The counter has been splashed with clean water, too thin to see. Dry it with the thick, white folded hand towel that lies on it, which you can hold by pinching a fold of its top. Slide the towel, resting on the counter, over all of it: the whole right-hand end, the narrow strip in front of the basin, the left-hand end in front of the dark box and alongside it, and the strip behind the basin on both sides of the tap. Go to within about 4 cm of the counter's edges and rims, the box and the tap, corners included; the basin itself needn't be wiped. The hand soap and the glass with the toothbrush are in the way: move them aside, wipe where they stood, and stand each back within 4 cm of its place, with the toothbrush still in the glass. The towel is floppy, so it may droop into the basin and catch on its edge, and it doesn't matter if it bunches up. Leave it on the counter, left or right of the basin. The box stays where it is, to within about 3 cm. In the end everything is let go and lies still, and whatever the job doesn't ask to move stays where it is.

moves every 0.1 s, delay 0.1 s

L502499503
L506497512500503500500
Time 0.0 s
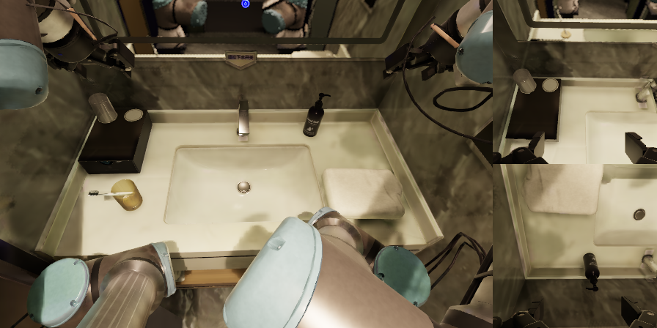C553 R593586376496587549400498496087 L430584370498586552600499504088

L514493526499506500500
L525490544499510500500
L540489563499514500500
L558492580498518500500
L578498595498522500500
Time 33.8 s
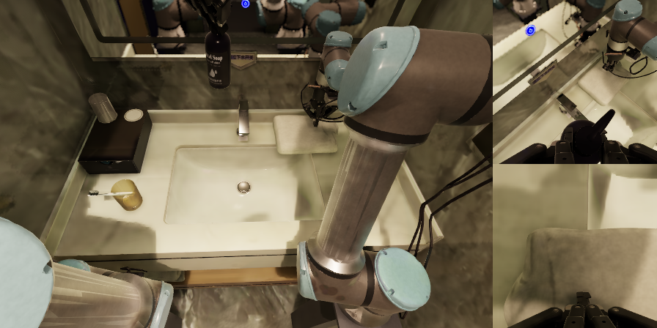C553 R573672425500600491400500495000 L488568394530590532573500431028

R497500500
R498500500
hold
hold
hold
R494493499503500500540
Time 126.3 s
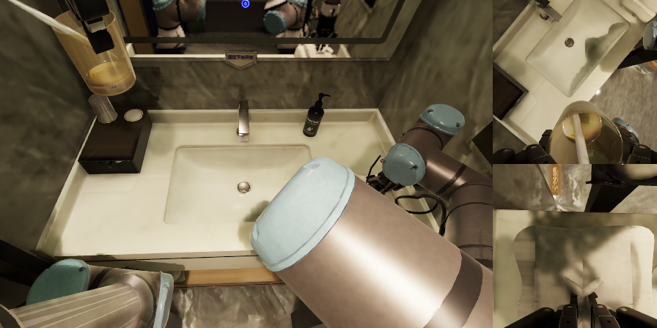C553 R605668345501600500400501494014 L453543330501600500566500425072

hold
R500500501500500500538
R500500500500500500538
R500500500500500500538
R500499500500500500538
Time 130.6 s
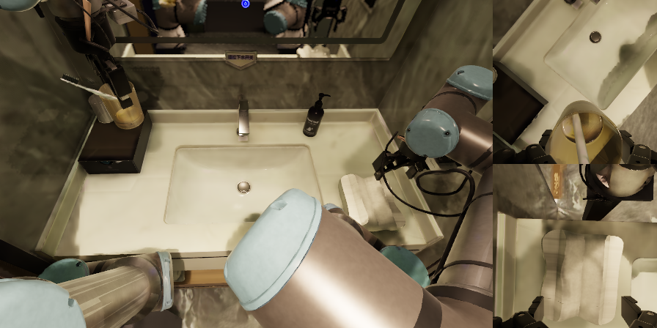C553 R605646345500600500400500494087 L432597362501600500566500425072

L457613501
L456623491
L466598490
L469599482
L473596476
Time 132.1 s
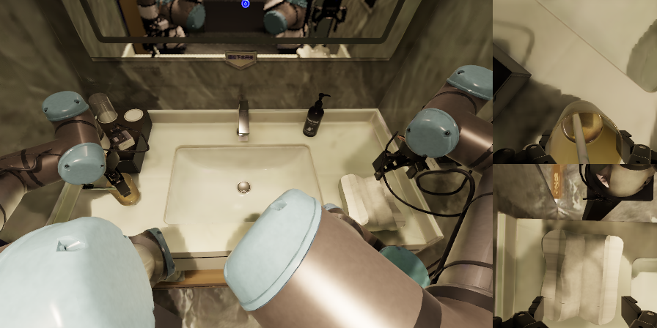C553 R605646345500600500400500494087 L411667350501600500566500425072

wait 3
L501503500
L501506500
L501508500
L500509500
L500509500
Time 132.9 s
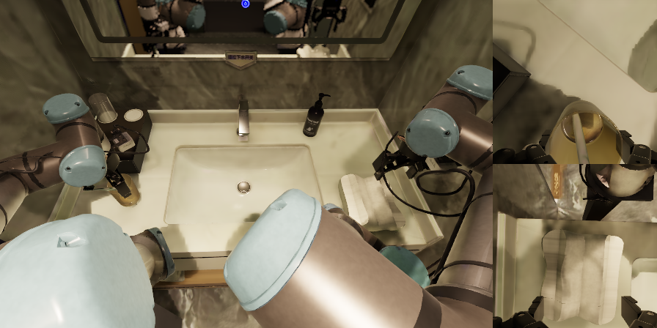C553 R605646345501600500400501494087 L411669350501600500566500425072

L500509500
L500508500
L500508500
L500507500
L501506500
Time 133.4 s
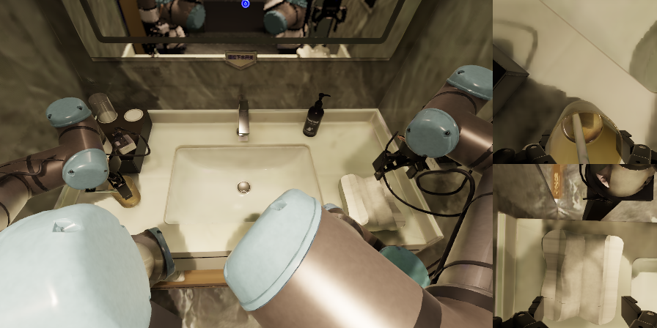C553 R605646345501600500400501494087 L411671350501600500566500425072

L501506500
L501505500
L501505500
L500505500
L500505499
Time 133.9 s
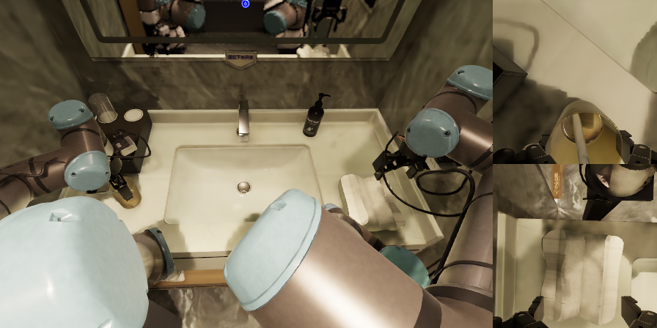C553 R605646345501600500400501494087 L411673350501600500566500425072

L500505499
L500504499
L500504500
L500504500
L500505500
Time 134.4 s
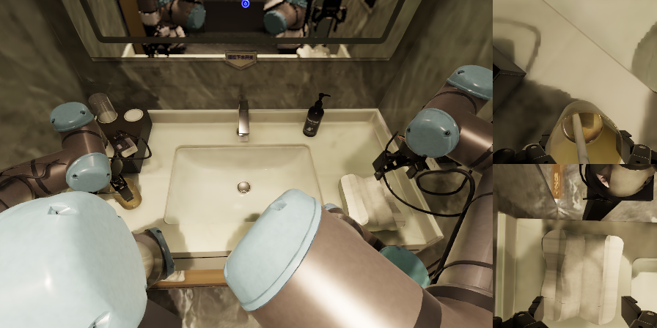C553 R605646345501600500400501494087 L411674350501600500566500425072

L500504500
L501503500
L501502500
hold
hold
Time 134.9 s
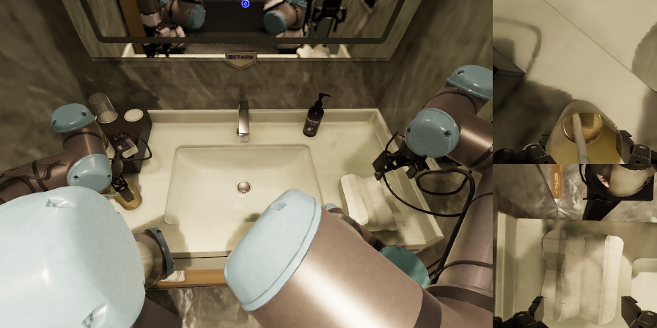C553 R605646345501600500400501494087 L411675350501600500566500425072

hold
L500500500500500500515
L500500500500500500515
L500500500500500500515
L500500500500500500515
L500500500500500500515
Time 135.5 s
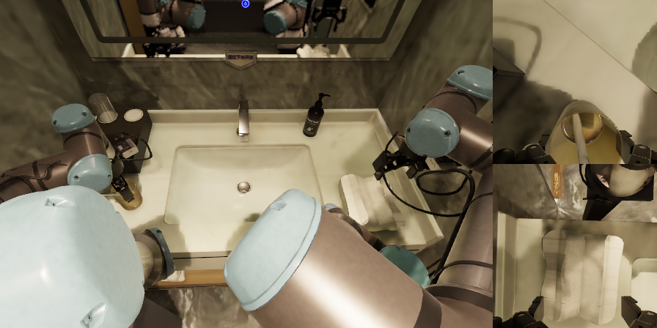C553 R605646345501600500400501494087 L411675350501600500566500425080

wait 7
L500488500
L500475500
L500453500
L499434501
L499421500
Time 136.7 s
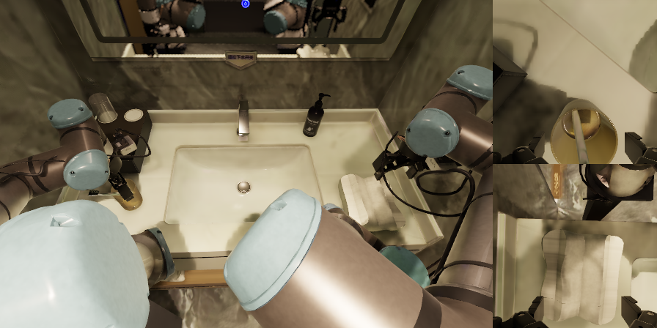C553 R605646345501600500400501494087 L411670350501600500566500425087

L500412500
L500431499
L500451499
L500471499
L500485500
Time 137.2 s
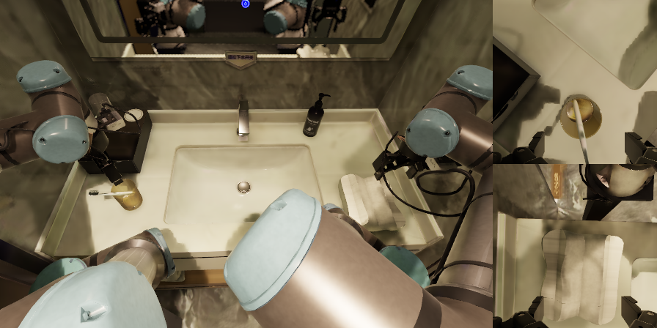C553 R605646345501600500400501494087 L411649350501600500566500425087

L500492500
L500496500
L500498500
hold
hold
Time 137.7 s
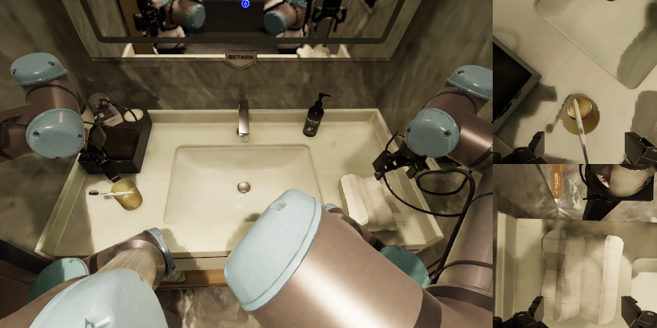C553 R605646345501600500400501494087 L411646350501600500566500425087

hold
hold
hold
hold
hold
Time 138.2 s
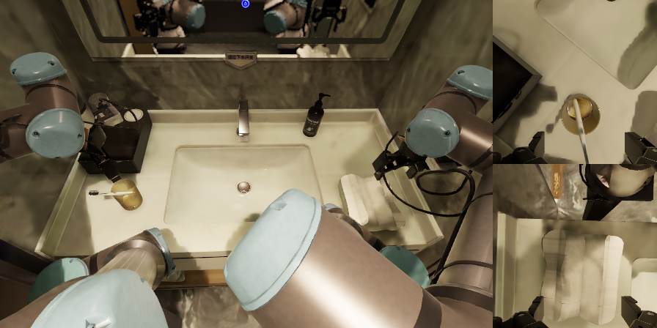C553 R605646345501600500400501494087 L411646350501600500566500425087

hold
hold
hold
hold
hold
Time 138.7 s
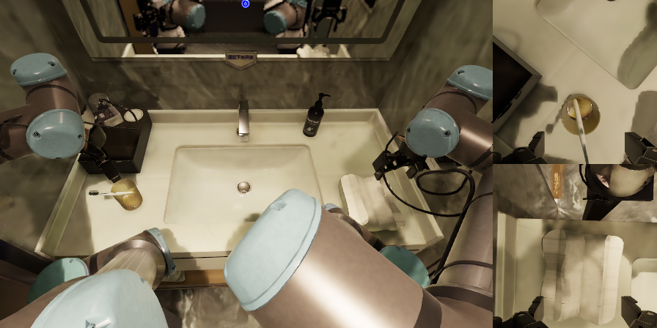C553 R605646345501600500400501494087 L411646350501600500566500425087

hold
hold
